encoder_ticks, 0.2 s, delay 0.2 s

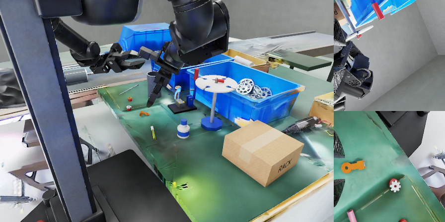R joints -24 -8 70 -74 38 7 69, 198 111 60, -31 31 -90, 70 72 0, 31. L joints 20 23 7 -67 49 20 -93, 231 221 224, 49 -83 26, -50 -3 86, 30. Camera -246 -626 523, 51 70 -50, 81 -59 0
1772,1956,2849,1208,2481,2131,2829,31,2280,2309,2128,1289,2609,2279,990,30

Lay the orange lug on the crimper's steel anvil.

1769,1994,2863,1310,2479,2090,2776,32,2280,2309,2127,1289,2610,2279,991,30
